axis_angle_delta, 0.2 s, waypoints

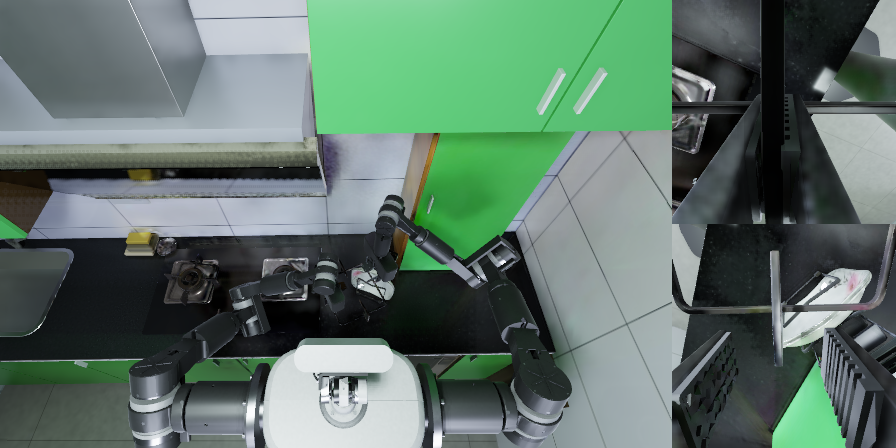R 435 -120 343, 1 1 -100, 91 42 1, 40. L 359 39 286, 0 1 -100, -91 -42 0, 5. Camera -94 2 1419, 56 1 -83, 0 -100 -2

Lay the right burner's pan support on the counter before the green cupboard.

right position: 0.0 0.0 0.0; gripper: 4.0
left position: 0.0 -0.2 1.1; rotation: -0.86 -0.51 -0.05 0.2; gripper: 0.0
